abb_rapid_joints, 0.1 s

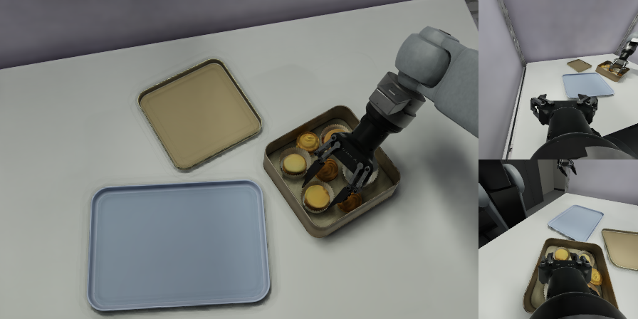R joints 3 62 -74 43 42 31 -78, 479 -129 31, -36 62 -69, 87 50 0, 56. L joints 129 -72 -74 -136 -28 32 31, 296 346 164, 78 -20 -60, -25 -97 1, 102. Camera 142 79 1005, 40 -8 -91, -20 -98 0
T_ROB_R: MoveAbsJ [3.2,62.0,-73.7,43.2,42.3,30.7,-78.3], vmax, fine, tool0;
T_ROB_R: g_MoveTo 55.6;
T_ROB_L: MoveAbsJ [128.8,-72.4,-74.3,-135.7,-27.8,31.6,31.2], vmax, fine, tool0;
T_ROB_L: g_MoveTo 101.8;

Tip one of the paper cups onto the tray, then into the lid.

T_ROB_R: MoveAbsJ [5.6,59.7,-73.4,47.0,42.8,28.6,-79.2], vmax, fine, tool0;
T_ROB_R: g_MoveTo 53.4;
